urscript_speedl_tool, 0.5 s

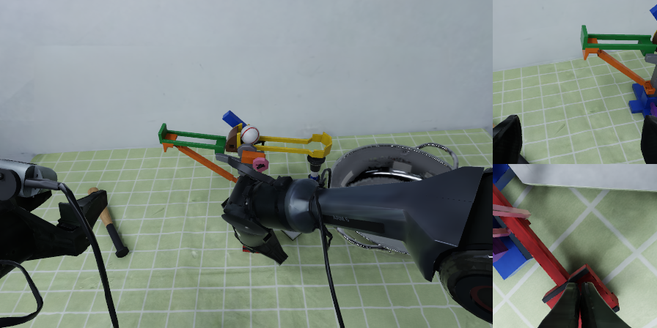R -17 517 315, -3 94 33, 68 26 -68, 0. L -226 266 229, 18 41 89, 98 4 -22, 69. Camera 547, -5 70 71, 100 7 0

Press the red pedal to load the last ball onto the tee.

speedl(in_tool([-0.002, 0.004, 0.010, 0.00, 0.00, 0.00]), a=5) # right
rq_move(255) # right
speedl(in_tool([0.000, 0.000, 0.000, 0.00, 0.00, 0.00]), a=5) # left
rq_move(76) # left
